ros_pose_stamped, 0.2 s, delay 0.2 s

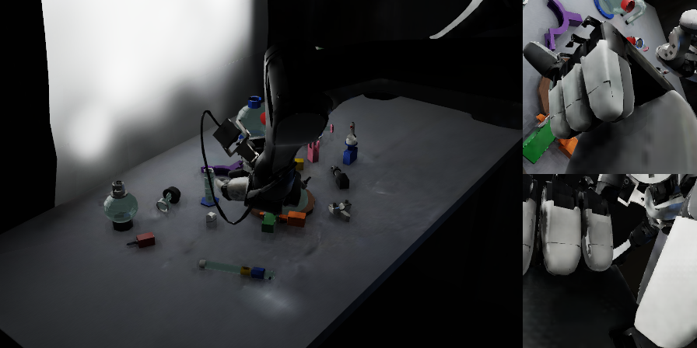R 472 31 180, 2 74 -68, -19 -66 -73, 43, tips 43 108 69, 46 39 76, 27 74 5, 40 74 -9, 51 73 -27. L 486 175 99, 56 13 -82, 19 -98 -2, 24, tips 35 -98 69, 35 -48 70, 12 -75 5, 24 -76 -10, 38 -77 -26. Camera -248 942 737, 56 -66 -51, -76 -65 0
right_pose: {position: {x: 0.4722, y: 0.0309, z: 0.1797}, orientation: {x: -0.911, y: 0.088, z: 0.030, w: 0.401}}
right_gripper: {position: 0.0432}
right_thumb: {thumb_x: 0.0429, thumb_y: 0.1076, thumb_z: 0.0695}
right_index: {index_x: 0.0455, index_y: 0.0390, index_z: 0.0756}
right_middle: {middle_x: 0.0268, middle_y: 0.0744, middle_z: 0.0045}
right_ring: {ring_x: 0.0403, ring_y: 0.0743, ring_z: -0.0089}
right_little: {little_x: 0.0513, little_y: 0.0729, little_z: -0.0271}
left_pose: {position: {x: 0.4859, y: 0.1750, z: 0.0994}, orientation: {x: -0.950, y: -0.090, z: -0.296, w: 0.039}}
left_gripper: {position: 0.0238}
left_thumb: {thumb_x: 0.0355, thumb_y: -0.0980, thumb_z: 0.0687}
left_index: {index_x: 0.0349, index_y: -0.0477, index_z: 0.0699}
left_middle: {middle_x: 0.0123, middle_y: -0.0746, middle_z: 0.0049}
left_ring: {ring_x: 0.0242, ring_y: -0.0764, ring_z: -0.0097}
left_little: {little_x: 0.0379, little_y: -0.0775, little_z: -0.0259}

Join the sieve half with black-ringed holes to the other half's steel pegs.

right_pose: {position: {x: 0.4861, y: 0.0366, z: 0.1792}, orientation: {x: -0.898, y: 0.111, z: 0.035, w: 0.425}}
right_gripper: {position: 0.0000}
right_thumb: {thumb_x: 0.0430, thumb_y: 0.1077, thumb_z: 0.0695}
right_index: {index_x: 0.0455, index_y: 0.0389, index_z: 0.0756}
left_pose: {position: {x: 0.4860, y: 0.1752, z: 0.0996}, orientation: {x: -0.950, y: -0.090, z: -0.297, w: 0.039}}
left_gripper: {position: 0.0302}
left_thumb: {thumb_x: 0.0355, thumb_y: -0.0976, thumb_z: 0.0686}
left_index: {index_x: 0.0349, index_y: -0.0485, index_z: 0.0696}
